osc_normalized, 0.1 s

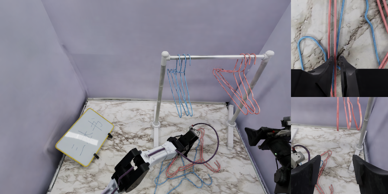R 294 -382 375, 99 6 -10, 6 -100 4, 63. L 358 -161 31, 48 -40 -78, -64 -77 0, 15. Camera -47 62 896, 69 1 -72, 3 -100 1

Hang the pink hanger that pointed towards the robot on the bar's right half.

[0.000, 0.000, 0.000, 0.000, 0.000, 0.000, -0.41, 0.000, 0.000, 0.000, 0.000, 0.000, 0.000, 0.68]
